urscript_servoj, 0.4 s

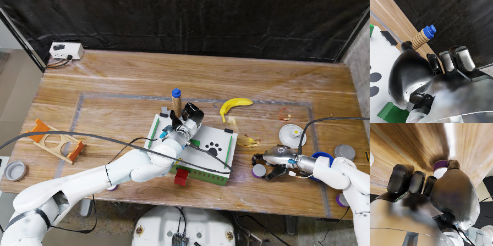R joints -50 -52 -6 -71 -31 61 27, 438 -285 26, -18 29 -94, -87 -49 1, 47, tips -31 -133 241, -30 -194 242, -7 -144 142, 13 -146 137, 32 -150 128. L joints 13 40 74 -112 120 -18 -37, 628 33 156, 86 45 -26, 46 -89 0, 57, tips -39 135 234, -40 204 235, -12 153 144, 5 159 133, 24 162 123. Camera 111 -8 1038, 46 2 -89, 5 -100 0
servoj([-0.8796, -0.9065, -0.1023, -1.2398, -0.5424, 1.0612, 0.4687]) # right
rq_move(128) # right
set_thumb([-0.031, -0.133, 0.241]) # right
set_index([-0.030, -0.194, 0.242]) # right
set_middle([-0.007, -0.144, 0.142]) # right
set_ring([0.013, -0.146, 0.137]) # right
set_little([0.032, -0.150, 0.128]) # right
servoj([0.2218, 0.7041, 1.2923, -1.9606, 2.0878, -0.3220, -0.6475]) # left
rq_move(102) # left
set_thumb([-0.039, 0.135, 0.234]) # left
set_index([-0.040, 0.204, 0.235]) # left
set_middle([-0.012, 0.153, 0.144]) # left
set_ring([0.005, 0.159, 0.133]) # left
set_little([0.024, 0.162, 0.123]) # left

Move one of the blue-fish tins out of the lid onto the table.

servoj([-0.8709, -0.8906, -0.1119, -1.2166, -0.5730, 1.0724, 0.4450]) # right
rq_move(255) # right
rq_move(94) # left
